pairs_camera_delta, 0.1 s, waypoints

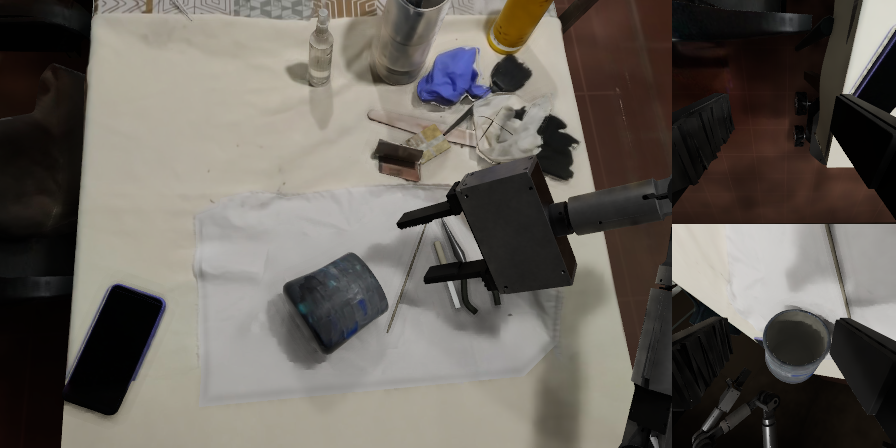R 110 29 698, -78 20 60, 44 85 29, 72. L -443 130 606, -5 29 96, 100 -5 7, 72. Camera 770, 6 -29 -96

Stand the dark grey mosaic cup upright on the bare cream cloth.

R: position x=-62 y=+8 z=+25 rotation rx=+0.4 ry=+0.2 rz=-0.4 | L: position x=+0 y=-1 z=+0
